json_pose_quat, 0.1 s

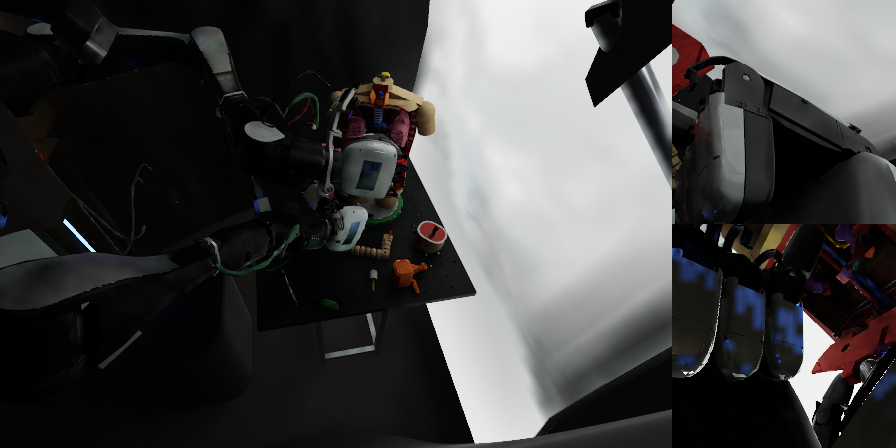R 445 -50 125, 30 91 28, -80 8 59, 51, tips 50 118 76, 54 43 81, 28 80 14, 41 79 -2, 54 79 -14. L 521 -82 207, 23 46 -86, 88 -47 -2, 14, tips 39 -93 72, 38 -52 74, 23 -73 15, 37 -72 0, 52 -72 -12. Camera 352 -564 630, 14 64 -76, 97 -23 -2
{"right": {"position": [0.445, -0.050, 0.125], "rotation": [0.457, -0.175, 0.576, 0.655], "gripper": 0.051, "thumb": [0.050, 0.118, 0.076], "index": [0.054, 0.043, 0.081], "middle": [0.028, 0.080, 0.014], "ring": [0.041, 0.079, -0.002], "little": [0.054, 0.079, -0.014]}, "left": {"position": [0.521, -0.082, 0.207], "rotation": [0.144, -0.828, -0.494, -0.224], "gripper": 0.014, "thumb": [0.039, -0.093, 0.072], "index": [0.038, -0.052, 0.074], "middle": [0.023, -0.073, 0.015], "ring": [0.037, -0.072, 0.000], "little": [0.052, -0.072, -0.012]}}

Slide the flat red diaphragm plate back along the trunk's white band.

{"right": {"gripper": 0.058, "thumb": [0.050, 0.117, 0.076]}, "left": {"position": [0.520, -0.080, 0.208], "rotation": [0.140, -0.825, -0.502, -0.218], "gripper": 0.000, "thumb": [0.039, -0.094, 0.072], "little": [0.053, -0.072, -0.012]}}
